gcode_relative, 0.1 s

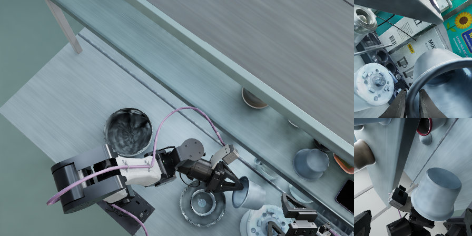R 219 -154 495, 48 61 -62, -62 -26 -74, 88. L 230 -48 394, 32 -92 -22, -48 -36 80, 12. Camera 44 13 1305, 24 20 -95, 64 -77 0

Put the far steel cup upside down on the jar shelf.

T1 G91 G1 X-0.6 Y0.2 Z0.1 A0.5 B0.5 C-0.2 S89.1
T2 G91 G1 X0.6 Y-1.9 Z1.9 A-0.3 B0.1 C0.1 S0.0
